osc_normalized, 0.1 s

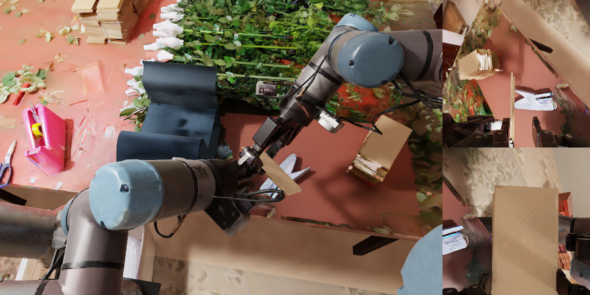R 361 14 184, -54 51 -67, -49 45 74, 77. L 293 23 229, 46 -44 -77, -57 52 -64, 29. Camera 71 2 757, 46 16 -87, 16 -98 -9

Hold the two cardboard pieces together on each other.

[0.003, -0.003, 0.001, 0.003, -0.003, 0.004, -0.38, 0.000, 0.000, 0.000, 0.000, 0.000, 0.000, 0.32]
